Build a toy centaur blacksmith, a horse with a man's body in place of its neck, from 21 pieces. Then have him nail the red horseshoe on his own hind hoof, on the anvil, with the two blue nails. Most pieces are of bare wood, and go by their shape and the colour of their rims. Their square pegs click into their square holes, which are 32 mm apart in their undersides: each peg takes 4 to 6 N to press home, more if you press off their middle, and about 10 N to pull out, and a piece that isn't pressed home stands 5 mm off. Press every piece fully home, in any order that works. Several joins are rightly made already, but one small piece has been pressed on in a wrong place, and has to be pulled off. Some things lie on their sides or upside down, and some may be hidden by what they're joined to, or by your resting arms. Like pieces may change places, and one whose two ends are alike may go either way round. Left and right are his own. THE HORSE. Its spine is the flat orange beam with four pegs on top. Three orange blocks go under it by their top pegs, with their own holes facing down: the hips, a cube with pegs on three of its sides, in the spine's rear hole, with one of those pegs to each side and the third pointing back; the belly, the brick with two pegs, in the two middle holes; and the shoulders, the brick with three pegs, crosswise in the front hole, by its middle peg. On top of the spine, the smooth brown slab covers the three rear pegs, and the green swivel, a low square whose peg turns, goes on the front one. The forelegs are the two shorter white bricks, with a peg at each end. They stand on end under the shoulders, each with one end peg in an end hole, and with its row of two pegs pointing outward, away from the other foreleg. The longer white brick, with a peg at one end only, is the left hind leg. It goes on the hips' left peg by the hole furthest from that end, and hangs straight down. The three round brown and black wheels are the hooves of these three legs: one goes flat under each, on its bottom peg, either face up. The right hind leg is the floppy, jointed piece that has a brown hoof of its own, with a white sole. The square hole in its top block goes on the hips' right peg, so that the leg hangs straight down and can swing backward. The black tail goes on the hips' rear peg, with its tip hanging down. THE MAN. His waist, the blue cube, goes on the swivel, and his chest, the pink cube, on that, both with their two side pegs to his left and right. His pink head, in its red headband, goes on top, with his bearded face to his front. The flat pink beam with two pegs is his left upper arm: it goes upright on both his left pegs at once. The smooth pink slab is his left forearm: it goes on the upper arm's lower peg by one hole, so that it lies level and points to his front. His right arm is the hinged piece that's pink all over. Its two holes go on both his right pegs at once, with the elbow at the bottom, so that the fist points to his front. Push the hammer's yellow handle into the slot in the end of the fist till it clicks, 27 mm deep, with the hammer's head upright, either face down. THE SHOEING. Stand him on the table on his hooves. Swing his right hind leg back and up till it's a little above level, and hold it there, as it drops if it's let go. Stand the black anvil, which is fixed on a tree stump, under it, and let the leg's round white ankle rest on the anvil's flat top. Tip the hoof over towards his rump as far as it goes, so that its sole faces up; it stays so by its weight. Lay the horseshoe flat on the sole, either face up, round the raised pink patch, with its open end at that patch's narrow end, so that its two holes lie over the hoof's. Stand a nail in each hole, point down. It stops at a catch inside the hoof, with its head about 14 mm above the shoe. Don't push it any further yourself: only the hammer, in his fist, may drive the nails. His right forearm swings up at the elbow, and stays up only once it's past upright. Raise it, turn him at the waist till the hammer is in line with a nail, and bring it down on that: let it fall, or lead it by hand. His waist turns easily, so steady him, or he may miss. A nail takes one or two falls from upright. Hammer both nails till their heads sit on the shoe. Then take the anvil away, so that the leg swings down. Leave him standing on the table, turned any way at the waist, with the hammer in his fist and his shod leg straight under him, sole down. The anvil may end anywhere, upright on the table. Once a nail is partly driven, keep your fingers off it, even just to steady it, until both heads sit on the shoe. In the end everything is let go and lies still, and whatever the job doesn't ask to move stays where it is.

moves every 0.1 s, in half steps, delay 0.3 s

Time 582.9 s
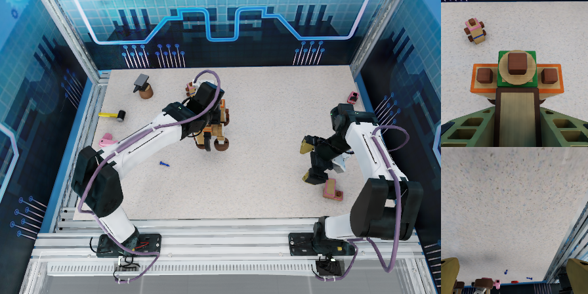C561 R563705343459591498490493401092 L488684392508569572600497491031

R619548486501514442500 L555516553502542499490
R615548490502512444500 L551526543500540500490
R611548491502510447500 L550530541500538500490
R598540494504506450500 L548524538502534496490
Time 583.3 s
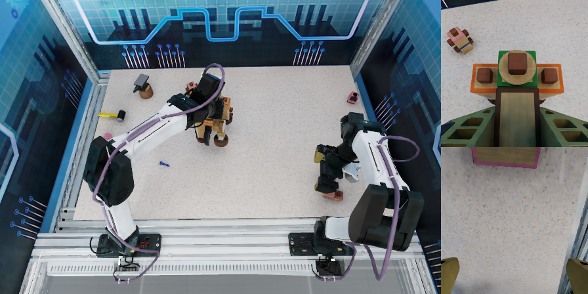C561 R573710338473596498480492402092 L492688399514571569597503477031

R581538500505502456500 L544520529505526492490
R567538505504498462500 L541516523507520488490
R559538507503498465500 L541514523507518486490
R556534509503496467500 L538520523507516486490
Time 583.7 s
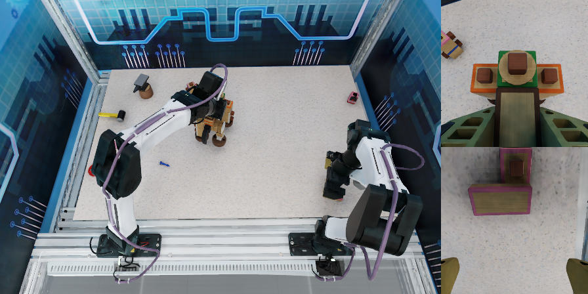C561 R582715335484599498472493404092 L493694402517575564594508466031

R553534509502498470500 L536528520504514488490
R552532507502498470500 L531536516502514489490
R550534504501498471500 L530540514502514489490
R550536504499498472500 L530540514502514489490
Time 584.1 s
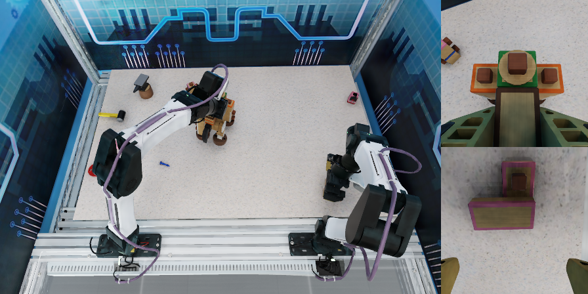C561 R584719335487599499471495404092 L495694403519573565593508464031

R550530504499498472500 L531532516502512489490
R550524504499498472500 L532522517504512488490
R550520504499498472500 L531518516503512486490
R549518502498498471500 L530516514503512486490
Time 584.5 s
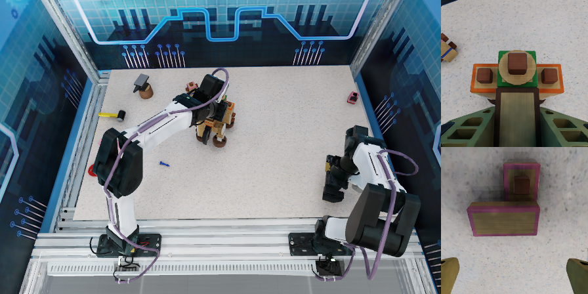C561 R584721335487599500471496404092 L495697403519574565593508464031

R549518499496498472500 L530518514502512489490
R549518499496498472500 L529518512502512489490
R548518500497498473500 L529518512502512489490
R548518500497498473500 L529518512502512489490
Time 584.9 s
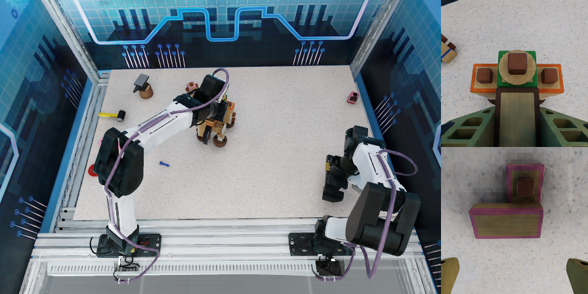C561 R584722335488599501471497404092 L495697403519573565593508464031

R548518500497498473500 L529518512502512489490
R548518500497498473500 L529518512502512489490
R547518499497498473500 L526516512502512489490
R547518499497498473500 L521508510502508489490
R544514498497498473500 L516496511503506491490
R542512499498498475500 L514488510505504492490
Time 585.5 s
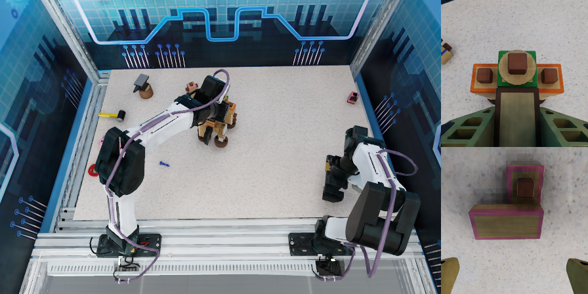C561 R584722335488599500471497404092 L496699403521574564592507462031

R539512498497498476500 L511490510506504494490
R539510498497498476500 L511490510506502494490
R539510498497498476500 L511490510506502494490
R539510498498498478500 L510490508504502495490
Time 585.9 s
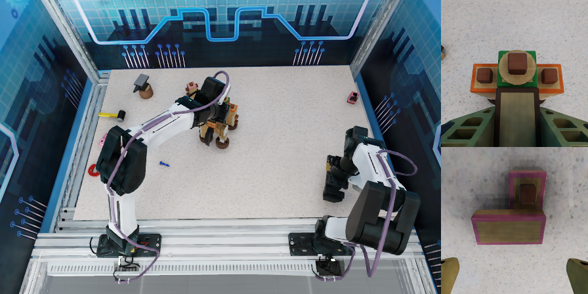C561 R585723336490599501471498404092 L497701404523574564592505460031

R539510498498498478500 L510492508504502495490
R538510500498498478500 L510492508504502495490
R537510498498498478500 L510492508504502495490
R537510498498498478500 L510490508503502493490
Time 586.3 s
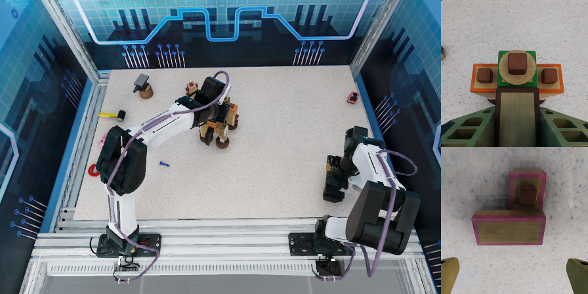C561 R585723336490600500471498404092 L497701404524573564591505460031

R537510498498498478500 L510490508503502493490
R537510498498498478500 L510490508504502495490
R537510498498498478500 L508490509504502495490
R535508499496500479500 L507490507504502495490
R529506498496500483500 L507488507504502495490
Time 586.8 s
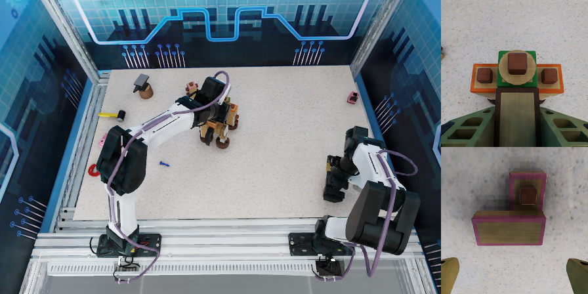C561 R586723336490600500472498404092 L497701404524574563591505460031

R524504497496500486500 L507488507504502495490
R519502497498500489500 L507488507504500495490
R517502496498500489500 L507488507504500495490
R517502496498500489500 L507488507504500495490
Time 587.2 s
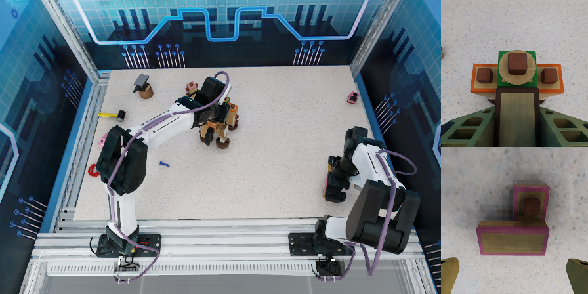C561 R588724336495600500472499404092 L498701404524574563591505459031

R516502495496500491500 L507488507504500495490
R514502496496500491500 L507488507504502495490
R514502496496500491500 L507490507504500495490
R514502496496500491500 L507490507504500495490
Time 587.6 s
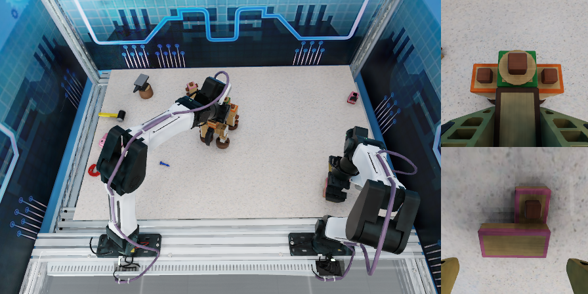C561 R588724336496600500472499404092 L498701404524573563591505459031

R514502496496500491500 L505490508
R514502496497500492500 L506492506
R514502496497500492500 L504492507
R512500497497500492500 L504492507
R511500498498500494500 L506492506
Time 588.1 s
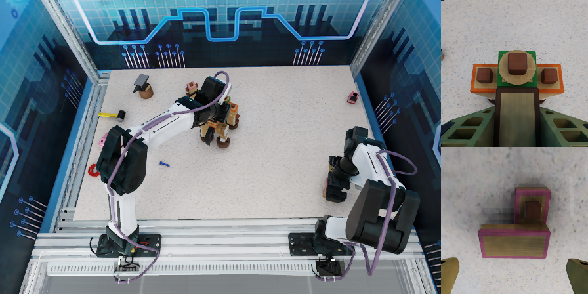C561 R589724336496600500472499404092 L498701404524573564591505459031

R509500496498500494500 L506492506
R509500496498500494500 L504492507
R509500496498500494500 L506498506
R509500496498500494500 L504504507
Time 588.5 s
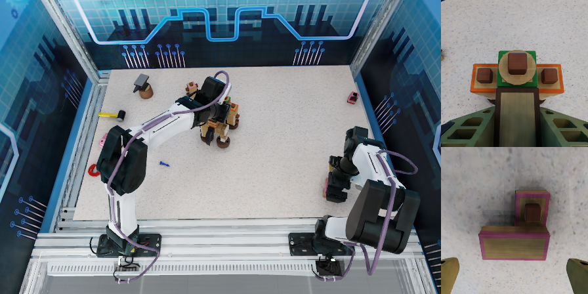C561 R589724336497600500472499404092 L498701404525573564591505459031

R508500497498500494500 L504508507
R508500497 L503514505
R508500497 L502512503
R506500498 L502508503
R506500498 L501506502
R506500498 L501506502
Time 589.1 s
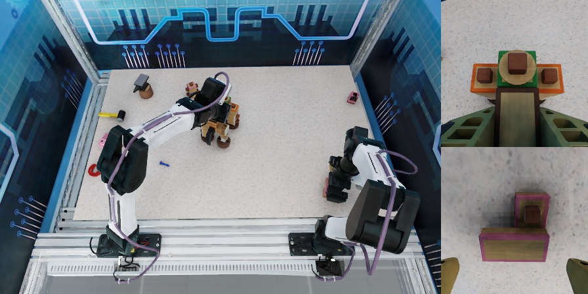C561 R589724335498600500472499404092 L498701405525572565591505459031

R504500500 L503506501
R504500500 L501506502
R504500500 L503506501
R504500500 L503506501
R504500500 L501506502
R504500500 L503506501
L503506501
L503506501
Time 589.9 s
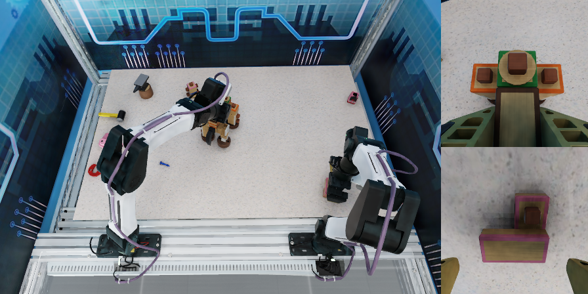C561 R590724335499600499472499404092 L498702405525572565591504459031

L503506501
L503506501
L500506500
L500506500
